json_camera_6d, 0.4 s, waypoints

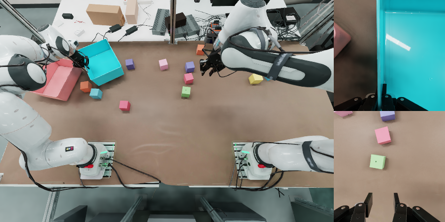R 218 -205 708, -10 33 94, 100 3 9, 39. L -625 -343 1023, 10 29 95, 86 -50 6, 4. Camera 938, -2 -32 -95
{"right": {"position": [0.218, -0.205, 0.708], "rotation": [0.001, -0.944, 0.329, 0.995, 0.032, 0.090], "gripper": 0.039}, "left": {"position": [-0.625, -0.343, 1.023], "rotation": [-0.494, -0.817, 0.297, 0.864, -0.500, 0.060], "gripper": 0.004}}

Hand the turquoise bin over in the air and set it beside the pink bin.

{"right": {"position": [0.218, -0.206, 0.707], "rotation": [0.003, -0.947, 0.322, 0.995, 0.033, 0.089], "gripper": 0.040}, "left": {"position": [-0.626, -0.342, 1.052], "rotation": [-0.472, -0.830, 0.297, 0.874, -0.485, 0.033], "gripper": 0.000}}
